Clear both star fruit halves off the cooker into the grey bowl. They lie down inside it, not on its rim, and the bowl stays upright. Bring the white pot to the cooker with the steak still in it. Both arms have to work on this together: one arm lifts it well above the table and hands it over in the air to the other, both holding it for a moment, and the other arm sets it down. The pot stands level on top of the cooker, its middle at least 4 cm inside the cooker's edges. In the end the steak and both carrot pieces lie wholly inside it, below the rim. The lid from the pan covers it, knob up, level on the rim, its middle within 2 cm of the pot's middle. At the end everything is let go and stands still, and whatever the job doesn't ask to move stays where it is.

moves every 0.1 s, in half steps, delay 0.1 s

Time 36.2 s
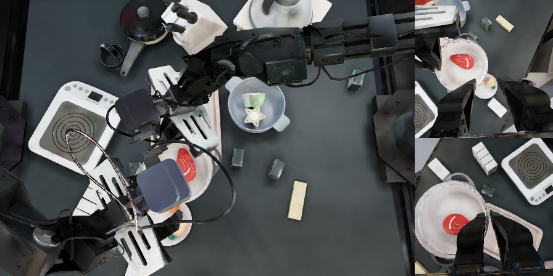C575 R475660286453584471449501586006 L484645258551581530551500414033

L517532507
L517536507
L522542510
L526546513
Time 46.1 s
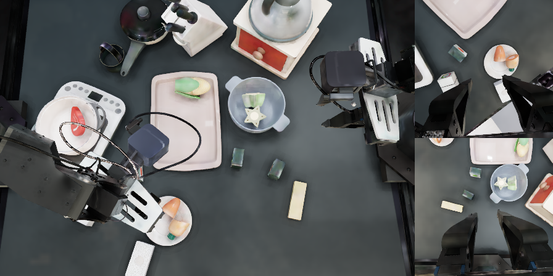C575 R543650295453588497495501600029 L471674260513599511583495444049

L577544440479474516505
L555532456483480513500
L532512480489488506500
L516498493494494501500
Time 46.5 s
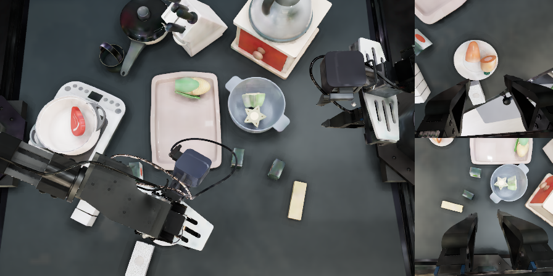C575 R543650295453588497495501600029 L482682251502600503589499455053

L508490500496496497500
L506488503
L506488501
L506488503
L504490503
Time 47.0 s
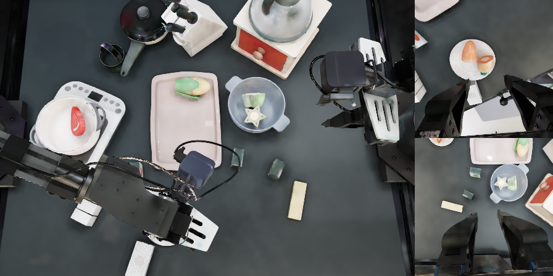C575 R543650295453588497495501600029 L482682251502600502589499455053

L504490501
L502490500
L502490500
L502490500
